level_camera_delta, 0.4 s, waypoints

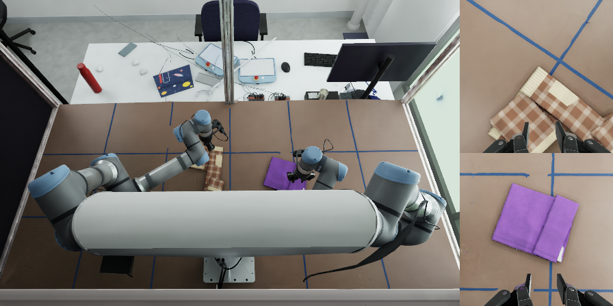R 330 1358 503, 0 100 0, 100 0 0, 44. L -157 1415 741, -1 100 -1, 56 0 -83, 44. Camera 1544, -2 90 44, 100 2 0

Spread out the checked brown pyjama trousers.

R500500500500500500501 L535535557501578500499
